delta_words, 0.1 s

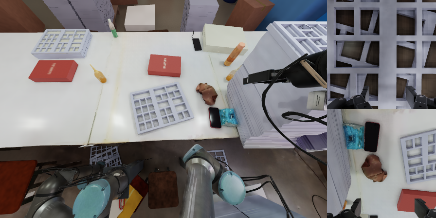R 346 276 228, 0 88 48, -100 2 -4, 87. L -699 1385 -295, 0 100 0, 45 0 -89, 65. Camera 1436, 3 92 38, 100 -3 0

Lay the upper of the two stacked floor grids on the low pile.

L right 1 down 8 near 1 tipaway 0 close 5
